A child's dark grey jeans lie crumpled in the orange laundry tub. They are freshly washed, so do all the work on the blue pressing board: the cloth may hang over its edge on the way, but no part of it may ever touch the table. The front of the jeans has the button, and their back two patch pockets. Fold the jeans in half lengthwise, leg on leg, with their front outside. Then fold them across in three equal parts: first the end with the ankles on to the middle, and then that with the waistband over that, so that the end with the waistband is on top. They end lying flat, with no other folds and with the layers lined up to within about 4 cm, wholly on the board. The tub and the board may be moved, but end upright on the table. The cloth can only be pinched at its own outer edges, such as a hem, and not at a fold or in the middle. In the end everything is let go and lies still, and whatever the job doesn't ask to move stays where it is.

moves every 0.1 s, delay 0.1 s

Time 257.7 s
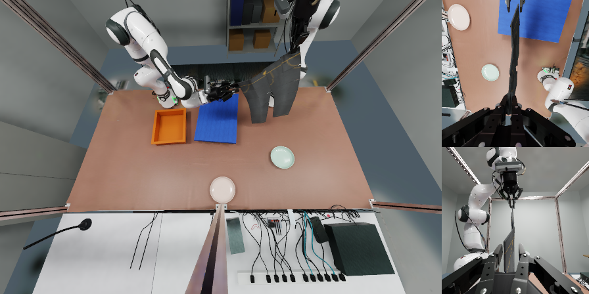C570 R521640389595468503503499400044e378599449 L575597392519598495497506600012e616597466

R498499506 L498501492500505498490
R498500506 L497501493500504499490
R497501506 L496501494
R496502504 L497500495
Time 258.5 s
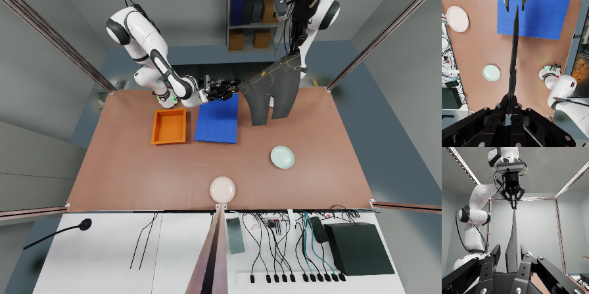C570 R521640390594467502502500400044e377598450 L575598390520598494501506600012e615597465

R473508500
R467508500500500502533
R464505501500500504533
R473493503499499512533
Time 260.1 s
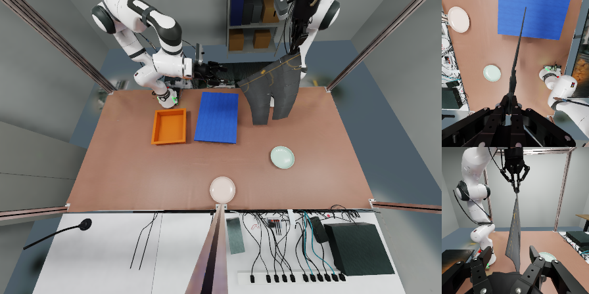C570 R507625393596527504504500400078e358595468 L575597390520598494501506600012e615597465

R513494488499502521500
R515497487499502523500
R516499487500502518500
R515501487501501511500
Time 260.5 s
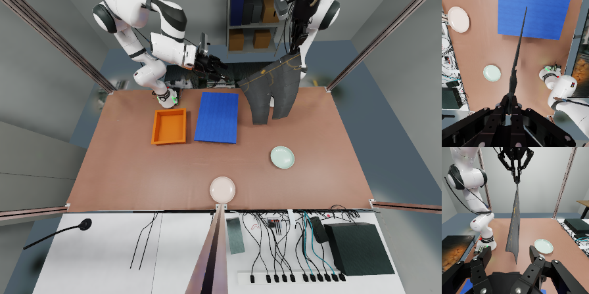C570 R508623394589545502502499400078e360595469 L575597390520598494501506600012e615597465

R513504485501500506500
R510506484500500505500
R509505486500500504500
R508503488500500504500
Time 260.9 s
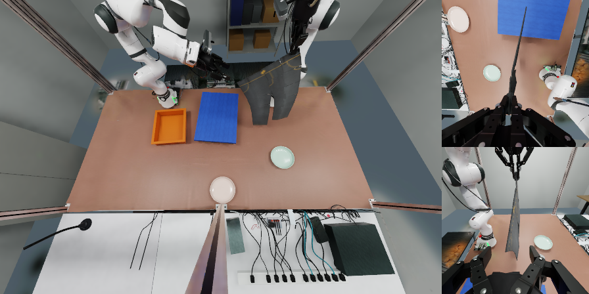C570 R509624392588548502502499400078e362595467 L575598390520598494501506600012e615597465

R508500490
R507498493
R504498496
R502498500
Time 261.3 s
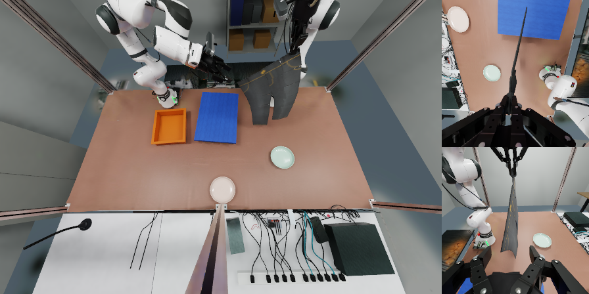C570 R511624389587550502502500400078e364595465 L575598390520598494501506600012e615597465

R499499502
R498499503
R497500502
R497500502
R497500502
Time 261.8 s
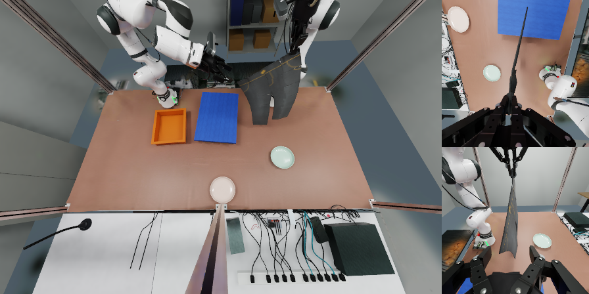C570 R512624389587550502502500400078e365595465 L575598390520598494501506600012e615597465

R497500502
R497500502
R497500502
R497500502
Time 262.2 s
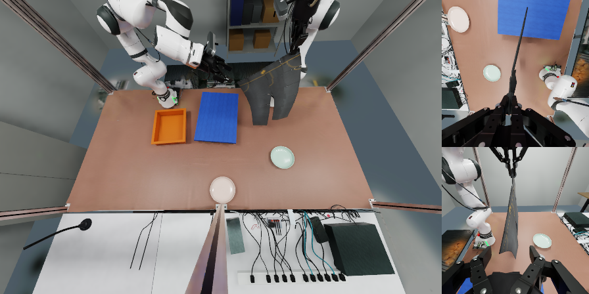C570 R512624389587550502502500400078e365595465 L575598390520598494501506600012e615597465

R497501501
R497502501
R498502501
R498502501
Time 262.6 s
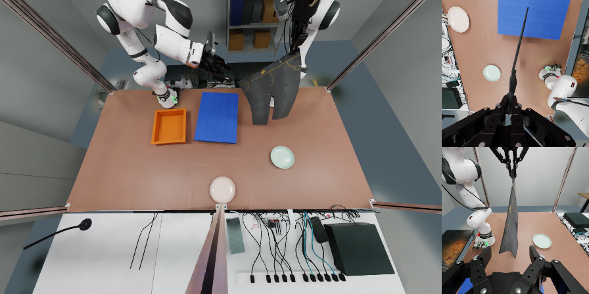C570 R511624390587550502502500400078e365595465 L575598390520598494501506600012e615597465

hold
hold
hold
hold
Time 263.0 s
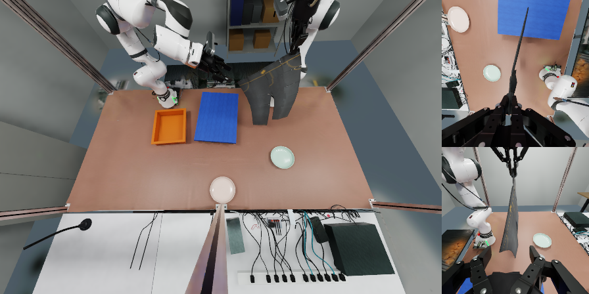C570 R511624390587550502502500400078e364595466 L575598390520598494501506600012e615597465

hold
hold
hold
hold
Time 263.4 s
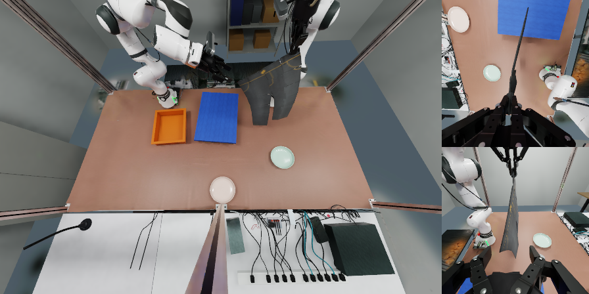C570 R511624390587550502502500400078e364595466 L575597390520598494501506600012e615597465

hold
hold
hold
hold
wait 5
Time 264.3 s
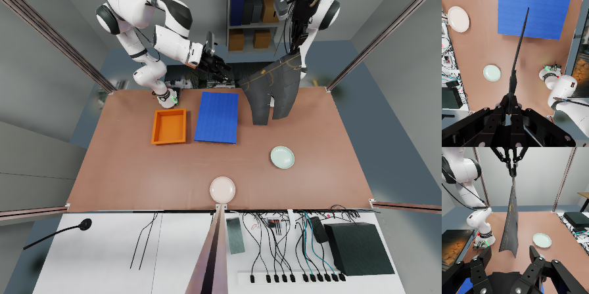C570 R511624390587550502502500400078e364595466 L575598390520598494501506600012e615597465

hold
hold
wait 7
R508508509501507502500
R515516519501514505500
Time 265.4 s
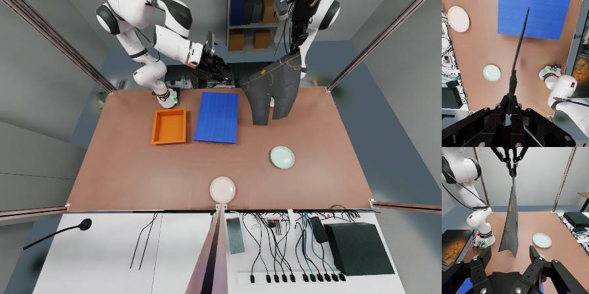C570 R511624390587550501502500400078e364595466 L575598390520598494501506600012e615597465

R515517520500513505500
R518523526499515507500
R516525524499518508500
R510520515499515506500
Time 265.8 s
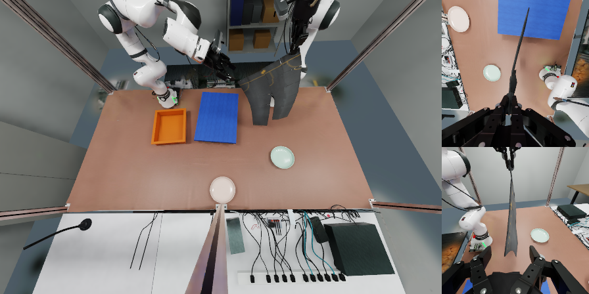C570 R518630397582556488485501401078e366595468 L575598390520598494501506600012e615597465

R513520507499510503500
R513520496499505502500
R514520489499504502500
R518518487
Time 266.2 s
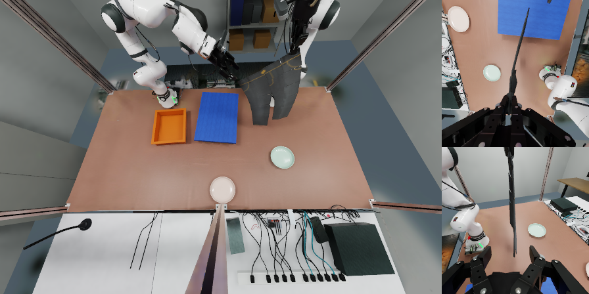C570 R521634402579558482477501403078e368596469 L575598390520598494501506600012e615597465

R519516488
R519512490
R518508490
R517505491
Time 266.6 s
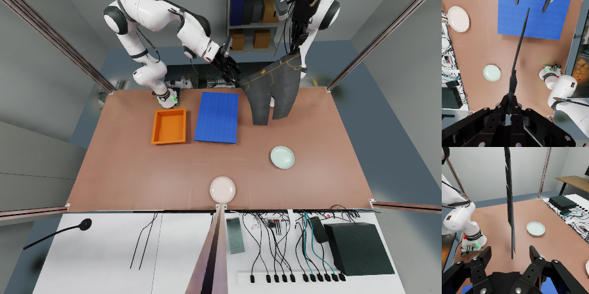C570 R524639400578559481476500403078e371596467 L575598390520598494501506600012e615597465

R517504491
R516504491
R516504491
R513503492499500499460
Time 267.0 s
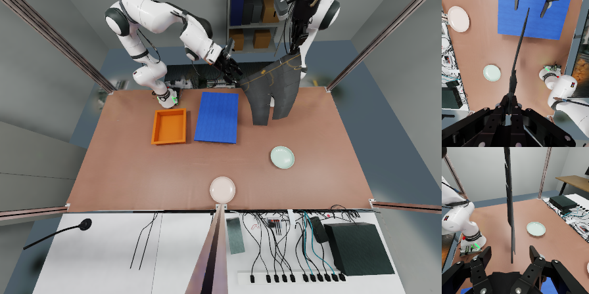C570 R527641400578559481476500403078e373596464 L575598390520598494501506600012e615597465

R511501492499500499460
R509500493499500500460
R508499494499500500460
R508498494500500500460
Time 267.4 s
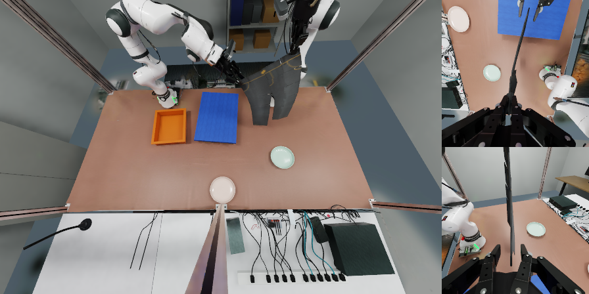C570 R528641399578559480476500403037e374596463 L575598390520598494501506600012e615597465

R508499494500500500462
R507500494500499500477
R506501496500499500488
R504501498500499500488
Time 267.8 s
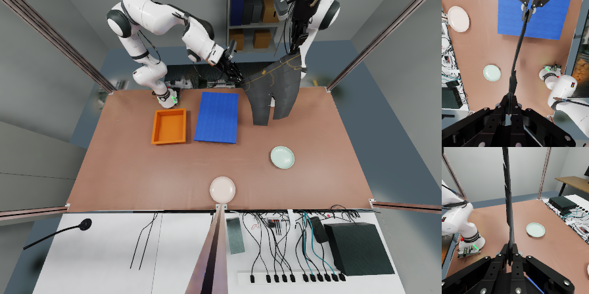C570 R529641398579559480475500403012e375597462 L575598390520598494501506600012e615597465

R501500500500499500488
hold
R498499502
R498500502
